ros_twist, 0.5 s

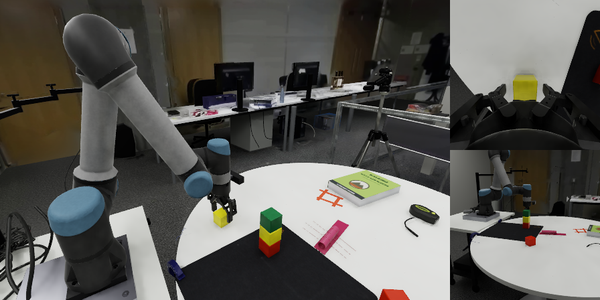R 420 47 37, 0 0 -100, 22 -98 0, 85. Camera 117 -572 588, 43 82 -38, 88 -48 -3

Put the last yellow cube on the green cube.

twist: {linear: {x: 0.000, y: 0.000, z: 0.002}, angular: {x: 0.00, y: -0.01, z: 0.00}}
gripper: {position: 0.045}
